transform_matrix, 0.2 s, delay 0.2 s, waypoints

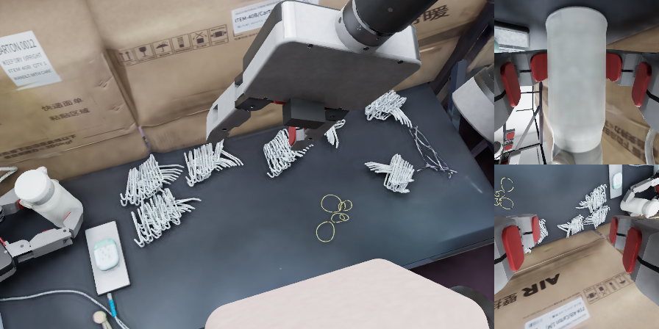R 353 -58 350, 19 28 -94, 25 92 32, 106. L 470 307 39, 42 -84 -35, 90 44 0, 45. Camera 82 36 897, 38 -11 -92, -29 -96 0
right matrix: -0.950 0.246 0.194 0.353 0.294 0.915 0.276 -0.058 -0.110 0.319 -0.941 0.350; gripper: 0.106
left matrix: -0.153 0.896 0.418 0.470 0.318 0.445 -0.837 0.307 -0.935 0.005 -0.353 0.039; gripper: 0.045

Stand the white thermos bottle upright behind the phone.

right matrix: -0.950 0.245 0.195 0.353 0.293 0.914 0.279 -0.058 -0.110 0.322 -0.940 0.350
left matrix: -0.167 0.893 0.419 0.470 0.323 0.451 -0.832 0.307 -0.931 -0.003 -0.364 0.039; gripper: 0.077
